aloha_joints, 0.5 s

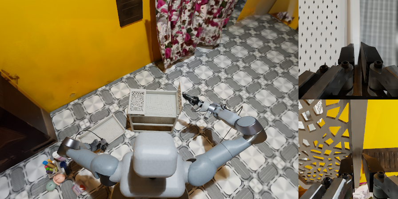R joints 63 36 -144 87 -15 33 64, 557 -242 565, 53 85 0, 0 1 100, 14. L joints 14 -31 101 -60 -67 -30 15, 329 409 17, 37 -44 -82, -77 -64 -1, 9. Camera -104 22 1591, 52 -1 -86, 1 -100 1
[0.240, -0.534, 1.765, -1.049, -1.178, -0.525, 0.266, 0.09, 1.093, 0.628, -2.511, 1.514, -0.268, 0.574, 1.125, 0.14]

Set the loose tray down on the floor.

[0.238, -0.534, 1.762, -1.049, -1.177, -0.521, 0.269, 0.00, 1.099, 0.641, -2.521, 1.520, -0.262, 0.569, 1.129, 0.00]
